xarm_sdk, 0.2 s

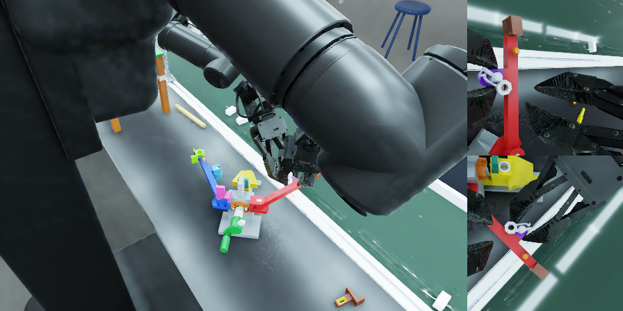R 264 -207 131, 20 28 -94, 71 -70 -5, 23. L 296 -164 86, -4 -73 -69, -100 7 -2, 25. Camera -169 -601 717, 42 62 -66, 83 -56 0
right.set_servo_cartesian([264.0, -207.3, 131.0, -176.8, -19.9, 44.3])
right.set_gripper_position(208)
left.set_servo_cartesian([295.8, -163.7, 85.6, -178.0, -46.6, -95.6])
left.set_gripper_position(224)

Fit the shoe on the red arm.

right.set_servo_cartesian([266.9, -257.7, 113.5, -174.9, -10.2, 35.8])
right.set_gripper_position(186)
left.set_servo_cartesian([295.8, -159.0, 77.8, -178.0, -46.1, -95.3])
left.set_gripper_position(0)
